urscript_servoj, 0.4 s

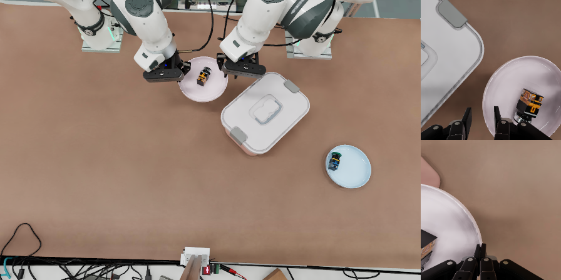R joints 29 1 19 -125 9 131 42, 353 -89 236, -4 15 -99, 1 -99 -15, 3. L joints -9 -4 -36 -121 -12 124 -38, 367 101 295, -2 -17 -99, -2 -99 17, 34. Camera 860 33 1052, -31 0 -95, -3 100 1
servoj([0.5127, 0.0161, 0.3387, -2.1742, 0.1501, 2.2779, 0.7360]) # right
rq_move(246) # right
servoj([-0.1548, -0.0630, -0.6281, -2.1146, -0.2168, 2.1654, -0.6673]) # left
rq_move(158) # left

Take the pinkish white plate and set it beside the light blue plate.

servoj([0.5110, 0.0125, 0.3366, -2.1625, 0.0893, 2.2704, 0.7982]) # right
rq_move(255) # right
servoj([-0.1551, -0.0630, -0.6283, -2.1146, -0.2129, 2.1672, -0.6707]) # left
rq_move(159) # left
